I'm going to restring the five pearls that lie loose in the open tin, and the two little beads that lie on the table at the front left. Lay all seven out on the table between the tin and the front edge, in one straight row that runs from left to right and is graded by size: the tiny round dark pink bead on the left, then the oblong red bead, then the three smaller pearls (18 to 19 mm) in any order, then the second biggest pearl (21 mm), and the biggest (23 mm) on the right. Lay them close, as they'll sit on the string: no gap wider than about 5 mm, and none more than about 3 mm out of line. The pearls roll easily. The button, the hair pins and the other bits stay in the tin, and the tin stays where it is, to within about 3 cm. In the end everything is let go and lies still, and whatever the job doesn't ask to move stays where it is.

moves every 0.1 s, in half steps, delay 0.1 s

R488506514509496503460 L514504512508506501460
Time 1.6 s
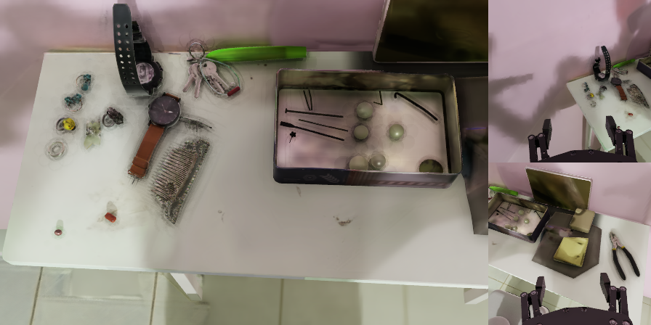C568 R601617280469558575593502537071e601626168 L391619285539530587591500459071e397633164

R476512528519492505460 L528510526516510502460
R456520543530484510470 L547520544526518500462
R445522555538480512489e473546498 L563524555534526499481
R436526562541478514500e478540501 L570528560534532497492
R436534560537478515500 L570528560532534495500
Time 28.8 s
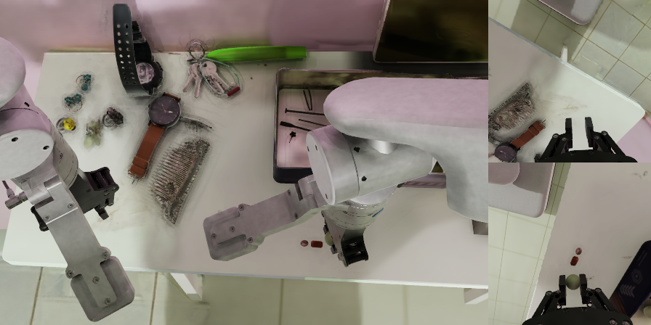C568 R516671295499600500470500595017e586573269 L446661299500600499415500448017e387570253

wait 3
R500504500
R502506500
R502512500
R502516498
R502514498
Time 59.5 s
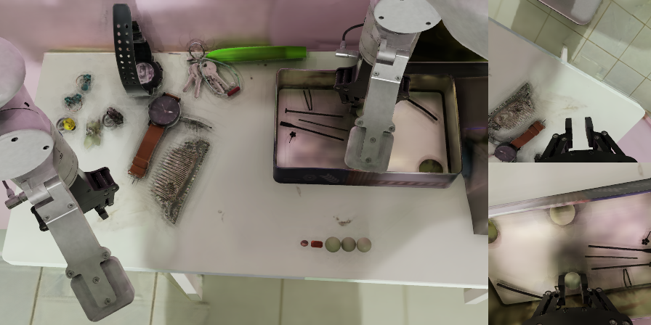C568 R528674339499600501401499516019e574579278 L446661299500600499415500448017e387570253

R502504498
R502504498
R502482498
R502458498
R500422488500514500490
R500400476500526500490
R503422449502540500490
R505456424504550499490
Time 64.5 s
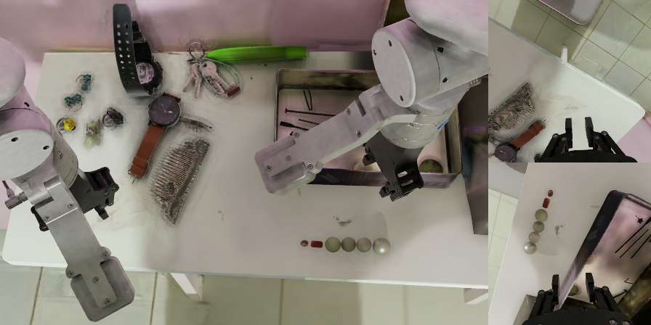C568 R528658310499600501461499592034e589567262 L446661299500600499415500448017e387570253

R494510539
R497506521e481494509
R499502508e486490502
R503498504
hold
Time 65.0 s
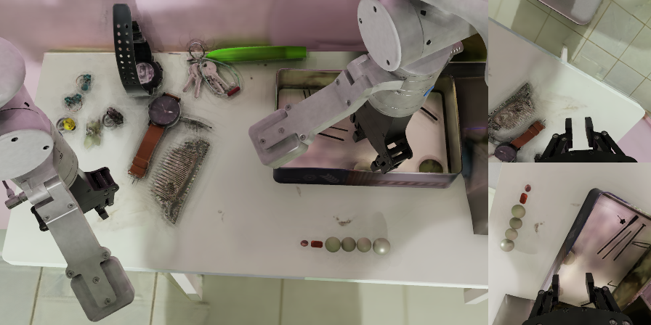C568 R527659318499600501457499590034e584567266 L446661299500600499415500448017e387570253

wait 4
R500502500500486500500
R500504498500470500500
R502504498500454498500
R502506498500442498500
R502508498498438500500
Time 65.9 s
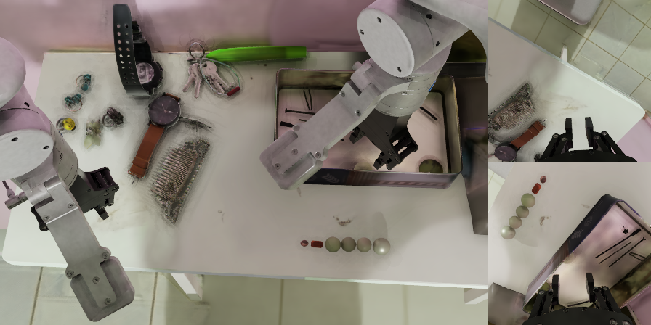C568 R526659318500600501435499576034e584567266 L446661299500600499415500448017e387570253

R501510496498436500500
R502512498500436500500
R498512498500436500500
R497518496498444500500
R498522498498452500500
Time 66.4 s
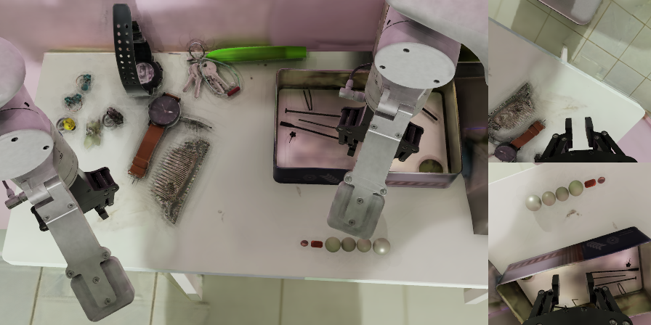C568 R527662318500600501404500527034e584570267 L446661299500600499415500448017e387570253

R500530498498470500500e493504507
R500534498500484502500e493504507
R504536497500494498500
R499536496
R500536498
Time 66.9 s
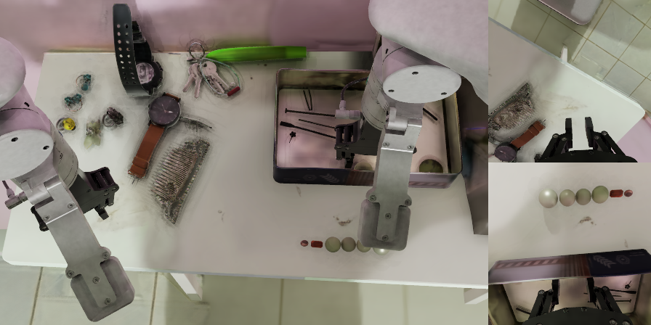C568 R527669318499600500400499507034e583572269 L446661299500600499415500448017e387570253

R502532498
R502522498
R500514498
R500508498e507512503
R502506500e508510501
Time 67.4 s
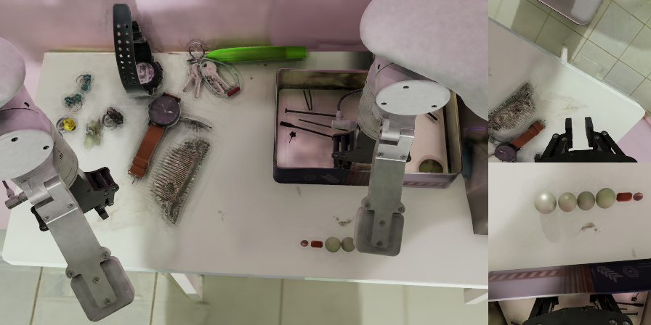C568 R527674318500600500400500507034e583574271 L446661299500600499415500448017e387570253

R500504498500500502466
R500502500500500502466
R500500498500500500478
R498500498500500500479
R498500500500500500479
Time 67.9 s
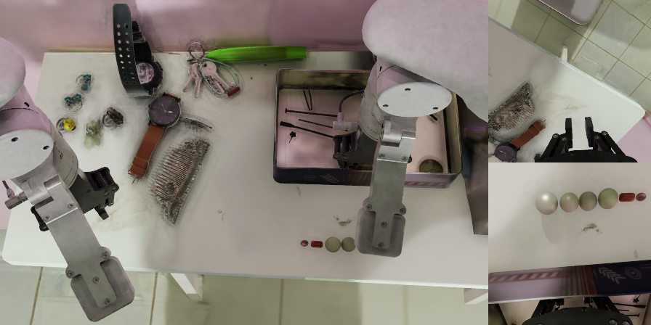C568 R527674318499600500400499507022e584575271 L446661299500600499415500448017e387570253

R498502498500500500479
hold
R500500500
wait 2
R500478502
R501456506
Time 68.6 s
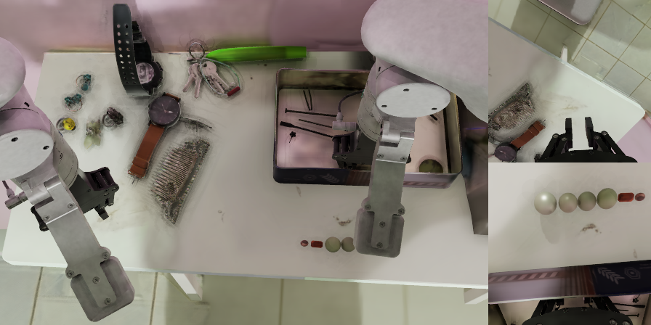C568 R527674317499600500400500508022e584575271 L446661299500600499415500448017e387570253

R499424510502506500490
R501404506502514500490
R508418489504532501490
R518440473506548501490
R526470456502552500490
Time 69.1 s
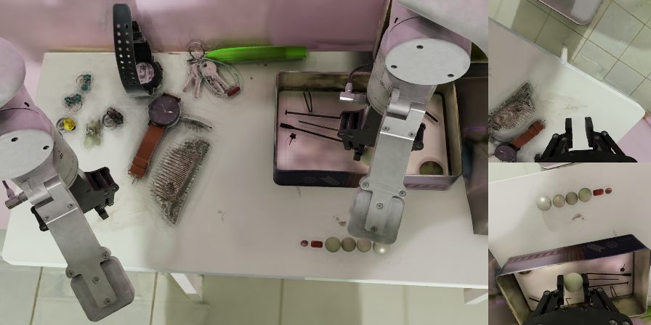C568 R527658315499600499403499524022e585568265 L446661299500600499415500448017e387570253

R527486453502552500490e527474453
R527496451500554500490e526480458
R526494456502554498490
R524502456502552500490
R522508456502552500490
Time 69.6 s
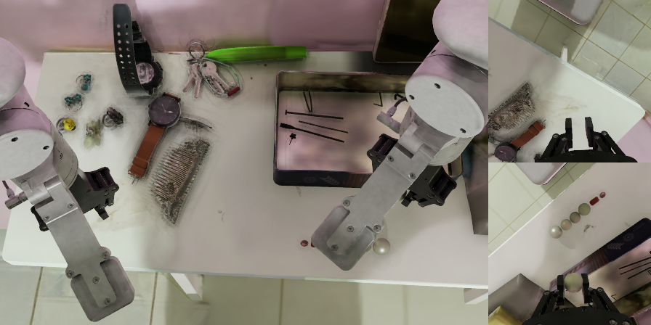C568 R533656303500600500426500567022e592563255 L446661299500600499415500448017e387570253

R520518459500552500490
R519526463500552500490e536530486
R516542469500552500490e536544499
R508556473498552502490
R505558481498542502490
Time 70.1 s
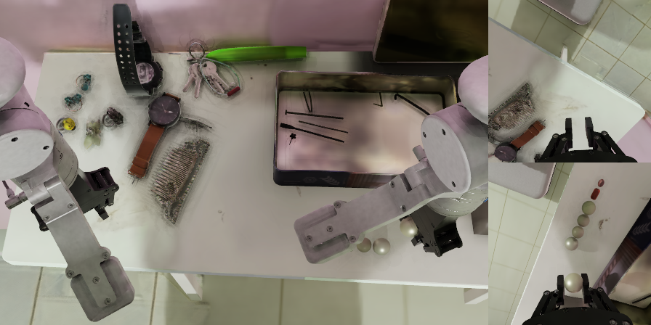C568 R537663295500600501466499594022e599568252 L446661299500600499415500448017e387570253

R502554490498532500490
R501542494498516500490e513544520
R499534496e512540514
R499520494
R502508498
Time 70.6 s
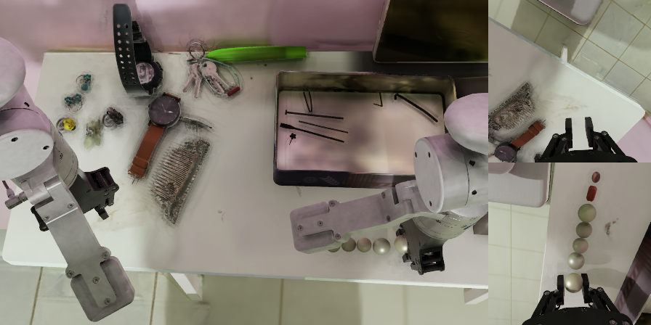C568 R538673293500600501483499599022e602576255 L446661299500600499415500448017e387570253

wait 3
R500502502
R498506502
R498506500
R498504500
hold
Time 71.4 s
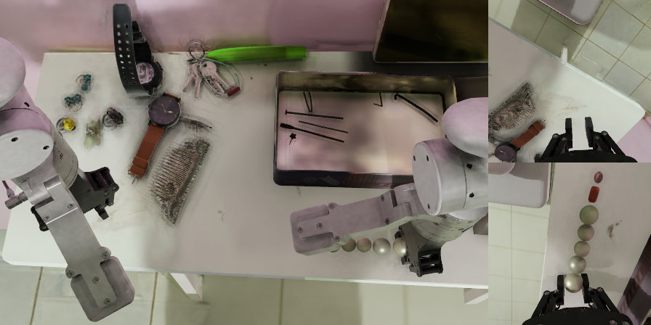C568 R538675293500600501483499599022e602577256 L446661299500600499415500448017e387570253

R498500500
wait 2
R498500500500502500514
R498500500500502500513
R500500500500500500512
hold
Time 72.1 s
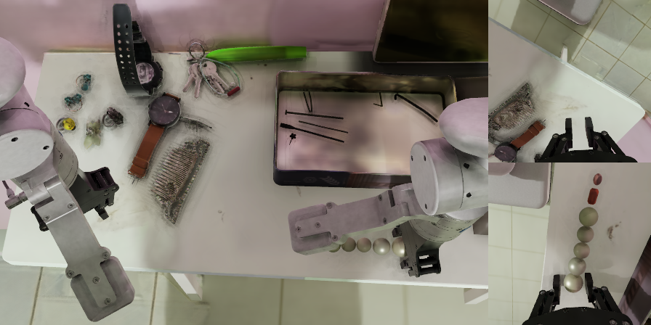C568 R537675293500600501484499599032e602577256 L446661299500600499415500448017e387570253

hold
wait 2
R500480500
R500460500
R499432504
R499412504
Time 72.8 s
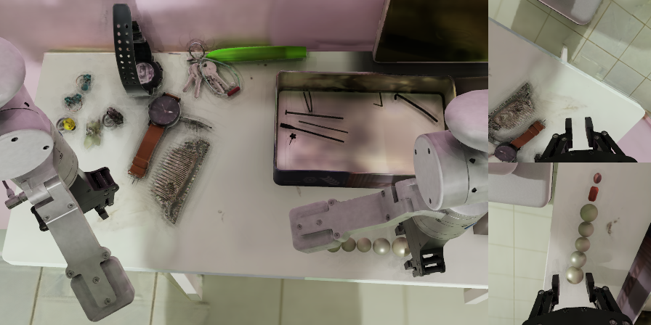C568 R538670292500600499484501599034e602575254 L446661299500600499415500448017e387570253

R497422509
R497440509
R499470504
R499488504
hold
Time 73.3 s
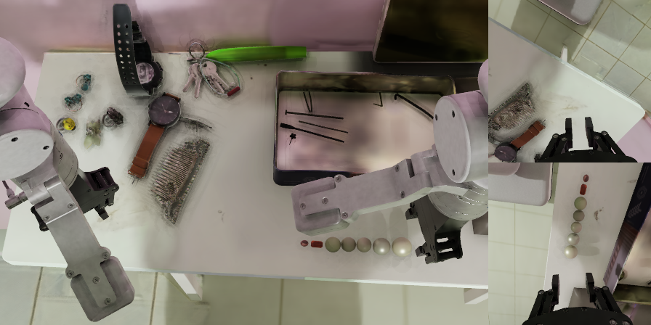C568 R538656293500600501484500599034e602570250 L446661299500600499415500448017e387570253

hold
hold
hold
hold
hold
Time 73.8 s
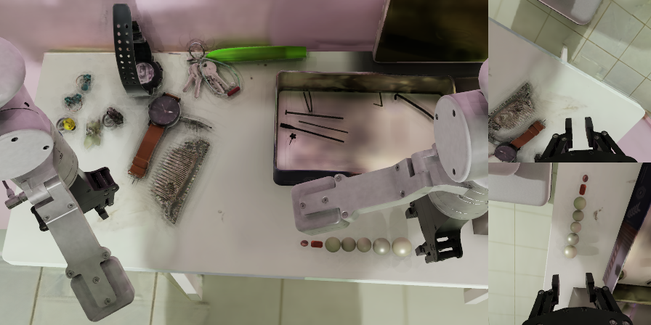C568 R538656293500600501484499599034e602570249 L446661299500600499415500448017e387570253

hold
hold
hold
hold
hold
